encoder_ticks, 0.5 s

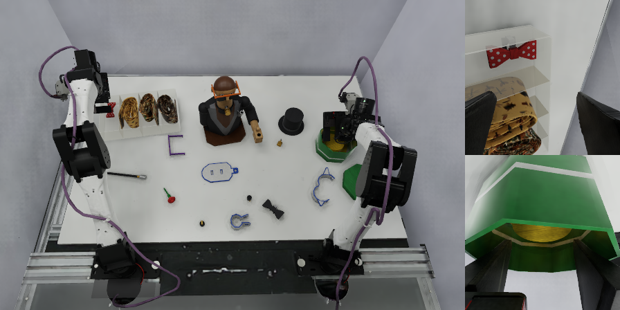R joints -15 106 69 -14 -11 -14, 440 -396 55, 64 3 -77, -5 100 -1, 81. L joints 13 134 126 -50 -13 -87, 567 443 110, 44 34 -83, 85 14 51, 85. Camera -170 17 962, 50 -3 -87, -2 -100 3
1880,3251,2830,1886,1920,1892,81,2195,3576,3481,1478,1899,1062,85

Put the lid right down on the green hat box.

1880,3210,2946,1721,1921,1892,80,2195,3576,3481,1478,1899,1062,86
